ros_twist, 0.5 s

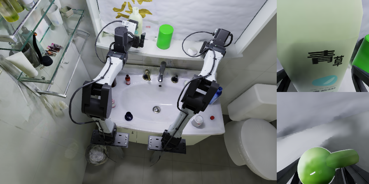R 513 -367 359, 71 -27 -65, -34 -94 1, 63. L 510 70 444, 94 -29 -18, -29 -96 1, 98. Camera -174 -3 1031, 48 3 -88, 10 -100 2

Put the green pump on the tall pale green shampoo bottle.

right_twist: {linear: {x: 0.001, y: 0.000, z: 0.000}, angular: {x: 0.00, y: -0.01, z: 0.00}}
right_gripper: {position: 0.062}
left_twist: {linear: {x: 0.000, y: 0.000, z: -0.001}, angular: {x: 0.01, y: 0.00, z: 0.01}}
left_gripper: {position: 0.098}
